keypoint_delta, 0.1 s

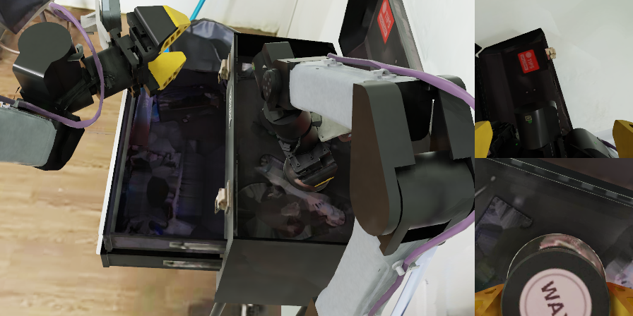R 220 650 465, 47 86 19, 35 1 -94, 59. L -17 461 508, 82 -13 56, 2 -97 -26, 83. Camera 700, 11 82 57, 99 -14 0

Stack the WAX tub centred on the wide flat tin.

R502505502504501487495501512 L500500500500496499500504501
